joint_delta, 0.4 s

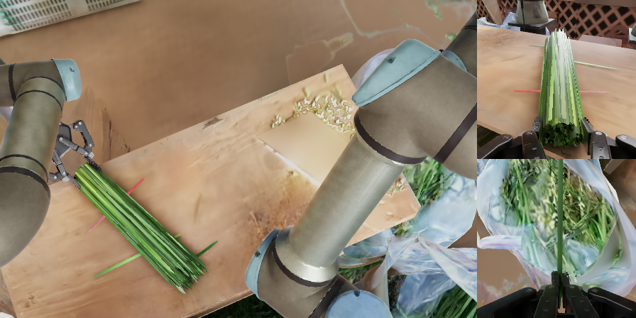R joints 27 -56 104 -139 -91 0, 393 -720 -45, 0 0 -100, 88 47 0, 5. L joints 73 -45 80 -76 -123 -24, 490 86 20, -77 -33 -54, -40 92 0, 46. Camera -16 -32 1353, 30 -13 -95, -39 -92 0

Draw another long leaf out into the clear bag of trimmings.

R500662528313499500499 L500500500500500500496
